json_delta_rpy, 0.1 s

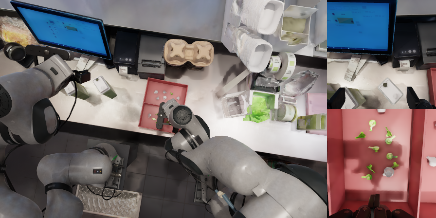R 243 -44 60, 0 0 -100, 100 -2 0, 4. L 348 366 395, 46 2 -89, 0 -100 -3, 89. Camera 183 15 1104, 11 2 -99, 16 -99 0

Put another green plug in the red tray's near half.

{"right": {"position": {"x": 0.3, "y": 0.1, "z": -5.0}, "grip": 0.00}}
